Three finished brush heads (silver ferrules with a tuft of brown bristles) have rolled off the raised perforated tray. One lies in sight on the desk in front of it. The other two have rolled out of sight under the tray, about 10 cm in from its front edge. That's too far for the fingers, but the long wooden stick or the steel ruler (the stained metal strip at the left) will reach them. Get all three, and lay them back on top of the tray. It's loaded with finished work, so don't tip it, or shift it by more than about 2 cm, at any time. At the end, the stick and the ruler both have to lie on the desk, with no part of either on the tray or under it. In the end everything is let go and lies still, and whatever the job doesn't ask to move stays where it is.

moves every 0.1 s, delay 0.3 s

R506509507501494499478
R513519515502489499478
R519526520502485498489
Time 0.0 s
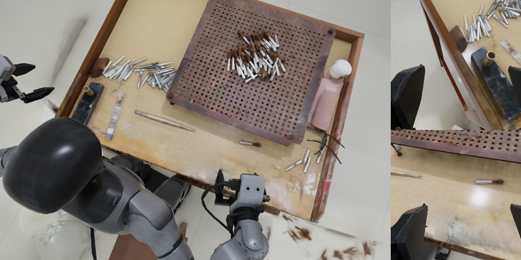C577 R526651258501561579599509492080e505642196 L401651321560557557569499428080e366648266

R520529522502483497500
R514523516501487497500
R514524515501487497500
R515525518501484497500
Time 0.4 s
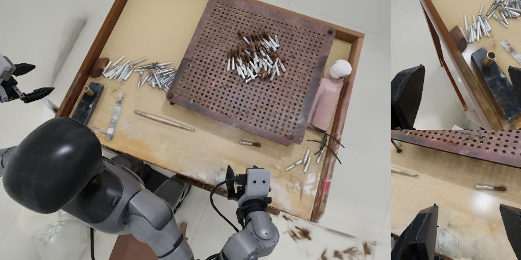C577 R530657264491559580600509505059e506643198 L401651321560557557569499428080e366648266

R513520515501487497500
R512521512500488498500
R510520513500488498500
R511518514500488498500
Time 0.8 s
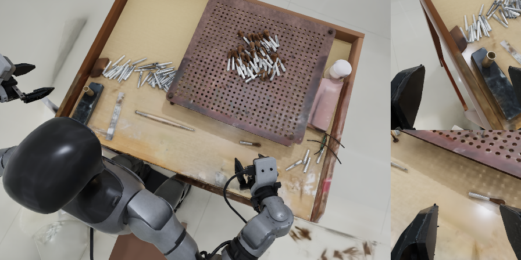C577 R536665270480557580598506521059e511644203 L401651321560557556569499428080e366648266

R508516508499491499500
R506513506499492498500
R505509506500493498500
R505507506501494498500
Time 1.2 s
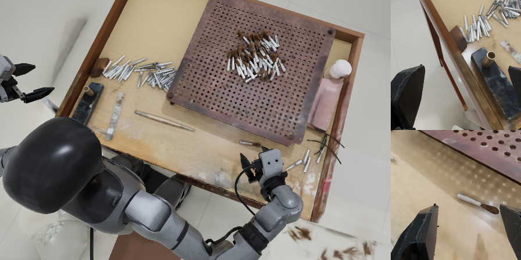C577 R540672275470556578594504533059e516646211 L401651321560557556569499428080e366648266

R504506504501495499500
R503504504500495499500e505497509
R502502505500496499500e505495509
R501501505501496499500
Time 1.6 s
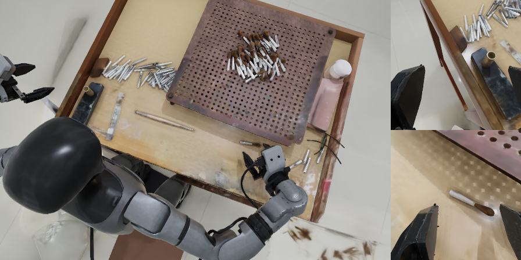C577 R543676277465556575592503540059e519648216 L401651321560557556569499428080e366648266

R502499507503495499500
R501498506503496499500
R501499502
R499497501
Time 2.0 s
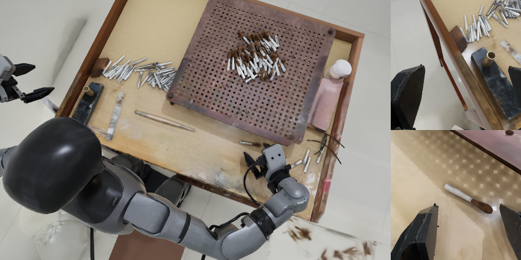C577 R544678278463557574590503543059e520648219 L401651321560557556569499428080e366648266

R499495502
R499494503
R499494503
R499494503
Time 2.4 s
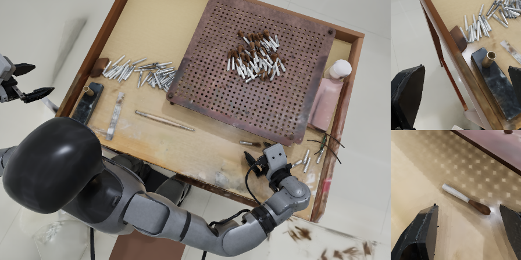C577 R544679278462556573589503545059e521649221 L401651321560557556569499428080e366648266

R499495502
R500496502
R500497501
hold
hold
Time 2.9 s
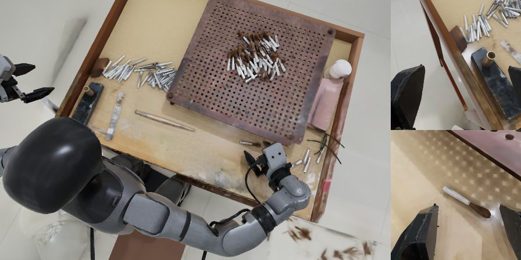C577 R544678279461556573589502546059e521649221 L401651321560557556569499428080e366648266

hold
hold
hold
R500505504
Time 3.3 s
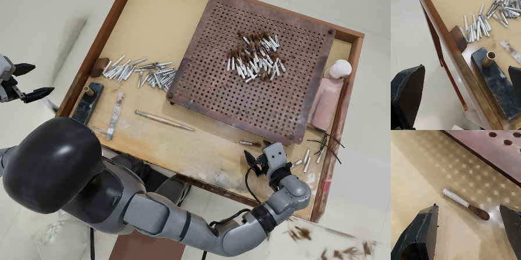C577 R544678279461556573589502546059e521649222 L401651321560557556569499428080e366648266

R499509508
R499513509
R498515506
R499512504
R499511502
R500511501
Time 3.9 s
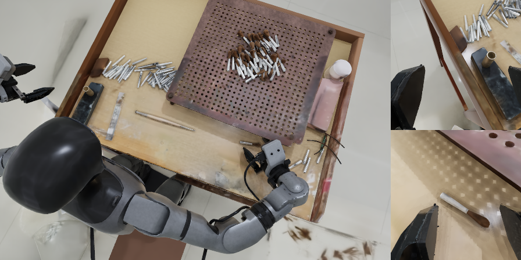C577 R543679282461555574589501546059e521650223 L401651321560557556569499428080e366648266

R500510501e501499502
R499509501e501498501
R499508501
R499508500499500501460
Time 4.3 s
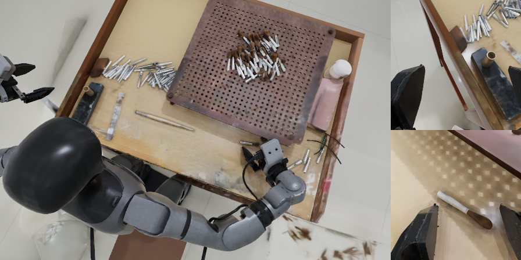C577 R543682282461555574589501546059e521651224 L401651321560557556569499428080e366648266

R499507499498501501460
R498507498498500501460
R497507498498500501474
R499507498498500501490
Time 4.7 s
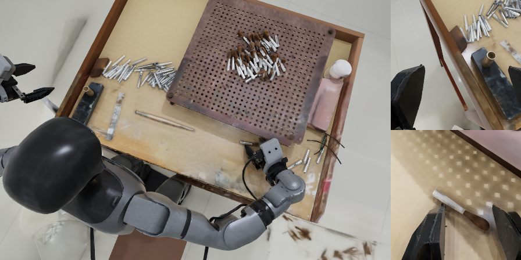C577 R544683283462555574589500546035e521651224 L401651321560557556569499428080e366648266

R499507498498500501493
R499507498498500501493
R499506498498500501493
R498506498
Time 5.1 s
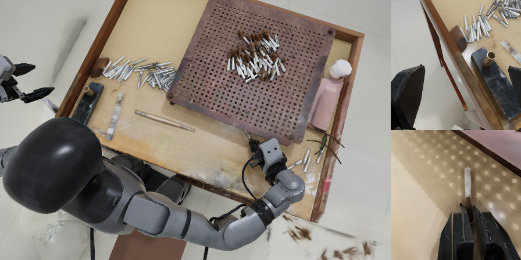C577 R543683283461555574589500546008e521650224 L401651321560557556569499428080e366648266

R498506498
R499506498
R499506498
R499506498
R499506498
R498506498
R498506498
R496498489
R493490480
R490479476
R489468480502500501493
R492452494508500501493
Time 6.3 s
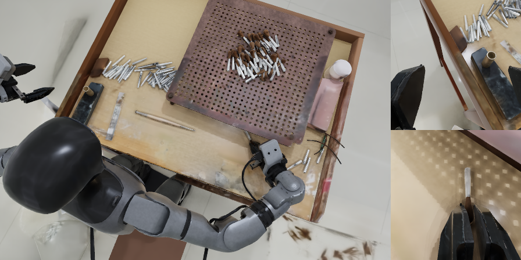C577 R543683281462556573589500546008e521649222 L401651321560557556569499428080e366648266

R495443505511501501493
R500448518510501501493
R503458525508502501493
R508474533506502501493
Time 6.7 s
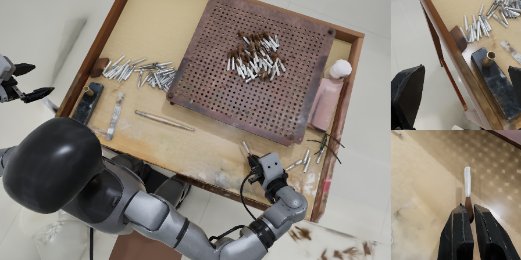C577 R540675272461557572590504544008e519641214 L401651321560557556569499428080e366648266

R511490535502503501493
R512500532499504501493
R513510529496504501493
R513512530495504501493
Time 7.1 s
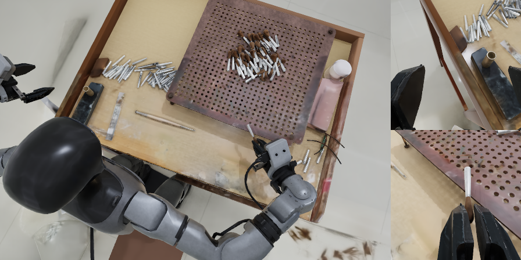C577 R541660283461549578589500545008e520637218 L401651321560557556569499428080e366648266

R512510525496503500493
R509515516494503500493
R506518511495502499493
R503515508496501498493
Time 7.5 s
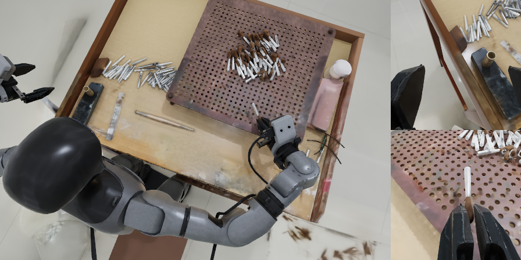C577 R544660296463548580591500542008e524640229 L401651321560557556569499428080e366648266

R502511505
R501504503500500498521
R500500503501499499521
R501495501501499499515
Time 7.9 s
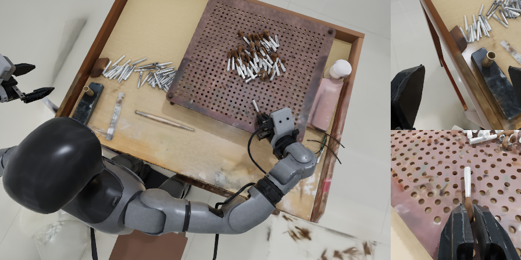C577 R546666299465553577592503539008e524642235 L401651321560557556569499428080e366648266

R501491500
R501482499503500500500
R502475498505500501500
R501479499506499501500
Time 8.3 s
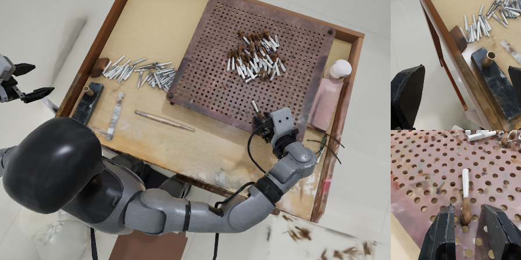C577 R546666300466553577592503539028e524642235 L401651321560557556569499428080e366648266

R499486502505499501500
R500491502503500499500
R499493502
R499493502
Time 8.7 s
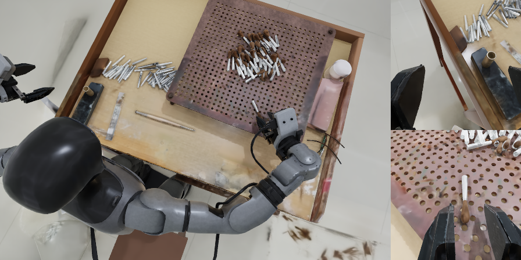C577 R547662298465551578592503539028e524641235 L401651321560557556569499428080e366648266

R499493502
R500495501
R500496501
R500498501
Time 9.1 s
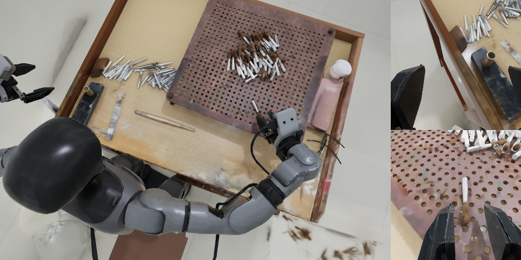C577 R547661299465551579592503539028e524641234 L401651321560557556569499428080e366648266

hold
hold
hold
R486500494500495500510
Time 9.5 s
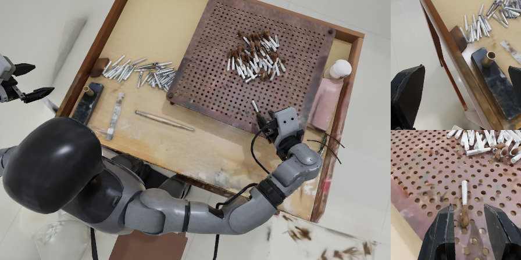C577 R547660299465550579592502539028e524640234 L401651321560557556569499428080e366648266

R472501487500491500510
R475500490500492500505
R471495493503491500500
R468496489502490500500
R464498485501489500500
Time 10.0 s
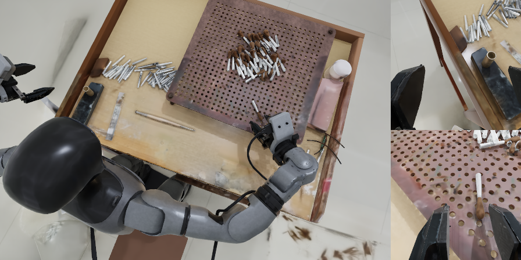C577 R542662295461552576590503544037e524640229 L401651321560557556569499428080e366648266

R462495489503488500500
R462496490504488500500
R464497491504488500500
R464501495504488499500
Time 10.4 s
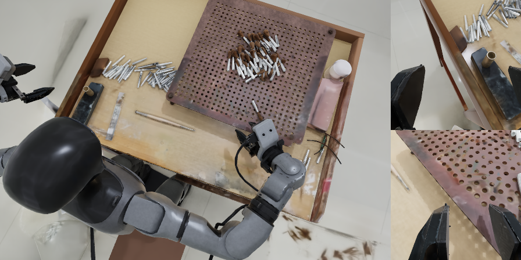C577 R531663290453552571584504554037e522637221 L401651321560557556569499428080e366648266

R463506499503488499500
R465510500502488500500
R468517501500489500500
R471522502499490500500
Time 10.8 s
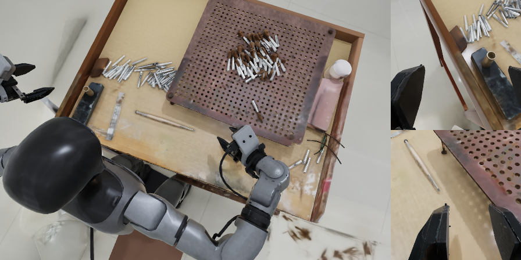C577 R518664286442551564575503566037e520636216 L401651321560557556569499428080e366648266

R474523502499491500500
R480520501498493500500
R484517500498495500500
R487515500498496500500
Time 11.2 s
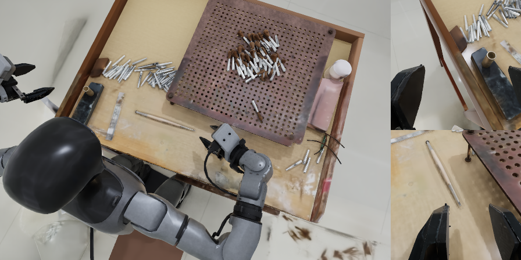C577 R506668288434549557565501576037e520639217 L401651321560557556569499428080e366648266

R489514500498497500500
R492511500499497500500
R493510500
R494509500499498500500
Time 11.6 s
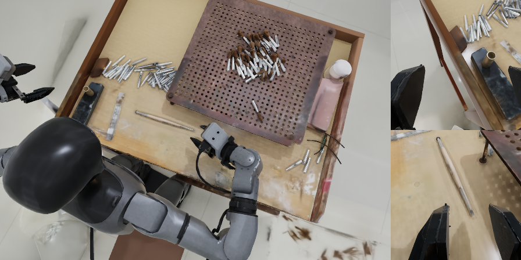C577 R500672288430549552560501580037e521642219 L401651321560557556569499428080e366648266

R494508500
R494508500499498500500
R494508499
R496506499
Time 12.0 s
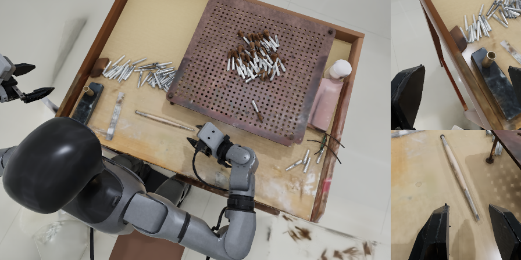C577 R498674289428549549557501582037e521644220 L401651321560557556569499428080e366648266

R498505499
R500505499
R500504499
R500503499
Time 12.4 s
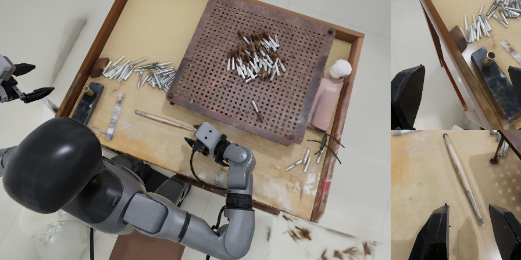C577 R496675289427549548556501583037e521645220 L401651321560557556569499428080e366648266

R500503499
R500503499
R500502500
hold
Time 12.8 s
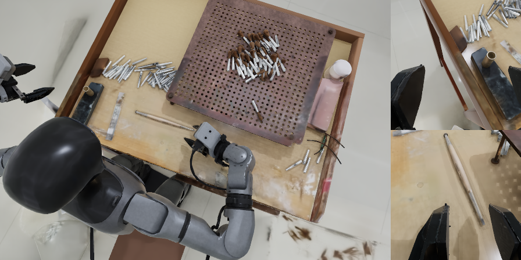C577 R496675289427549548556501583037e521645220 L401651321560557556569499428080e366648266

hold
hold
hold
Re497515500
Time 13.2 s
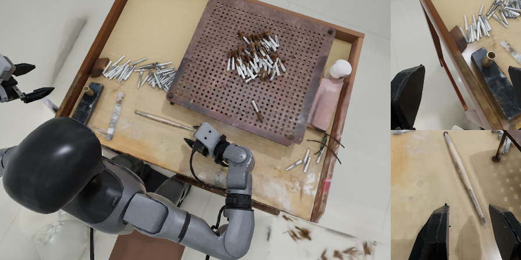C577 R496676289427549548556502583037e521646220 L401651321560557556569499428080e366648266

Re493529502
Re490536504
R503499499e488536508
R503500499e489531509
R503500500
hold
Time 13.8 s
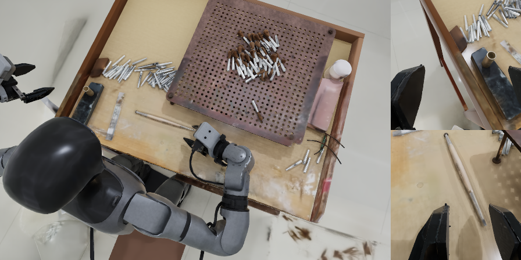C577 R495676289427549547555502583037e519654221 L401651321560557556569499428080e366648266

hold
hold
hold
hold
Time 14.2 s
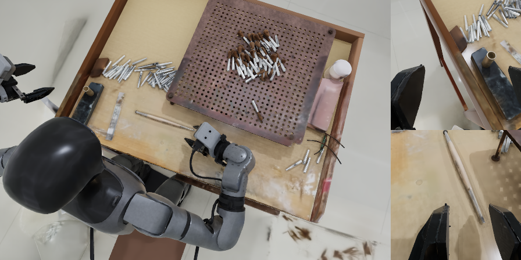C577 R496676289428550548556501583037e517659222 L401651321560557556569499428080e366648266

hold
hold
hold
hold
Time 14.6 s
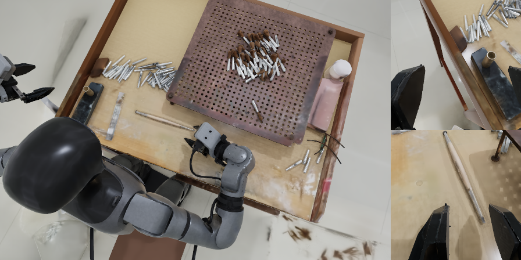C577 R496676289428549548556502583037e516661223 L401651321560557556569499428080e366648266

R495507506
R492514511
R492518510
R496518505
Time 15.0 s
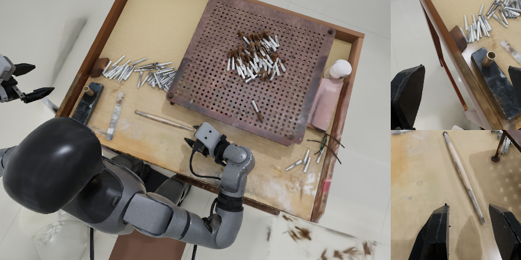C577 R496676289427549548556502583037e516661223 L401651321560557556569499428080e366648266

R499514502e501498500
R500510501e502496499
R499506499499499500462
R498502499499499501462
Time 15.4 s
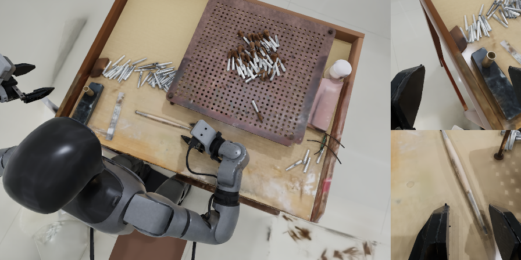C577 R493681292427549548556501583037e515664225 L401651321560557556569499428080e366648266

R499502499499500501478
hold
hold
R499501498
